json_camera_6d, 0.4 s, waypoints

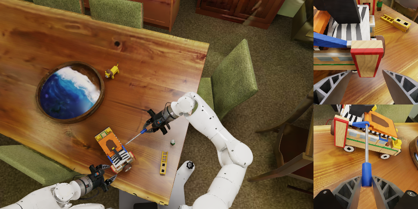R -61 136 1174, -70 50 51, -58 -81 0, 15. L -231 348 1143, 56 -12 82, 62 71 -32, 49. Camera 1285, -1 -41 -91
{"right": {"position": [-0.061, 0.136, 1.174], "rotation": [-0.416, 0.301, -0.858, -0.582, -0.813, -0.002], "gripper": 0.015}, "left": {"position": [-0.231, 0.348, 1.143], "rotation": [0.549, -0.690, -0.471, 0.621, 0.714, -0.322], "gripper": 0.049}}

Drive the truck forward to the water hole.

{"right": {"position": [-0.061, 0.136, 1.174], "rotation": [-0.419, 0.301, -0.857, -0.581, -0.814, -0.001], "gripper": 0.000}, "left": {"position": [-0.227, 0.350, 1.158], "rotation": [0.546, -0.688, -0.477, 0.613, 0.717, -0.332], "gripper": 0.018}}
